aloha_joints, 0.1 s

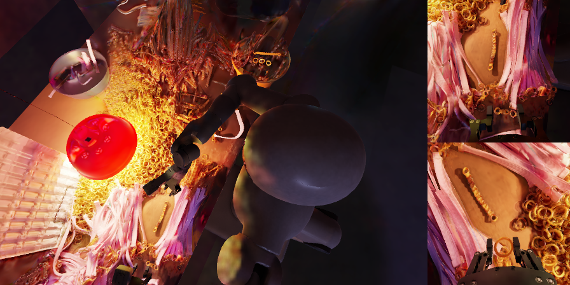R joints 59 20 -81 -104 83 59 -25, 346 136 99, 19 50 -85, 93 -37 0, 29. L joints -23 108 49 -94 -50 -12 -68, 277 417 183, 14 -56 -82, -97 -25 0, 35. Camera 123 155 1014, 15 -31 -94, -90 -44 0
[-0.400, 1.890, 0.857, -1.646, -0.874, -0.215, -1.187, 0.50, 1.034, 0.347, -1.410, -1.809, 1.450, 1.026, -0.432, 0.42]

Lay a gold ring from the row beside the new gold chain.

[-0.400, 1.890, 0.857, -1.646, -0.874, -0.215, -1.187, 0.50, 1.086, 0.236, -1.463, -1.680, 1.453, 0.985, -0.417, 0.18]
